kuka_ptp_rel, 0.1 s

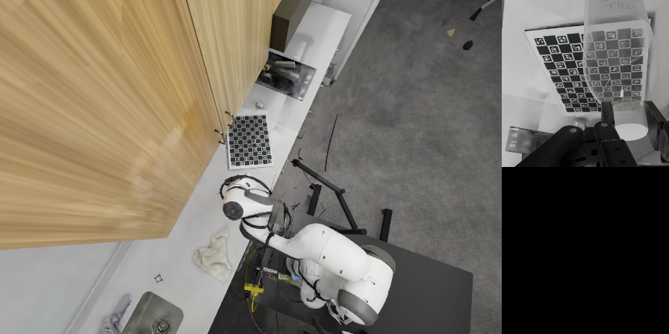R joints 10 -23 -31 -135 -49 127 79, 449 -288 340, 15 -53 -84, 95 30 -1, 29. Camera 317 -65 1337, 10 -28 -96, -94 -35 0

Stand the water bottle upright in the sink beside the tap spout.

PTP_REL {A1 1.48, A2 -0.36, A3 0.95, A4 -0.71, A5 0.44, A6 1.25, A7 -1.57}
GRIP(0.0)
